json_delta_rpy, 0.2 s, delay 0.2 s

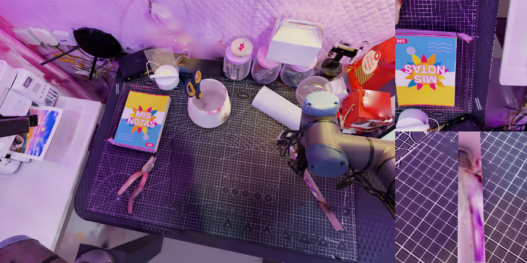R 436 -281 32, -32 -22 -92, -55 84 -1, 37. L 371 420 426, 50 2 -87, -1 100 2, 88. Camera 262 -8 820, 31 13 -94, 17 -98 -8

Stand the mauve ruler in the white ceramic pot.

{"right": {"position": {"x": -0.1, "y": 0.0, "z": -1.9}}}
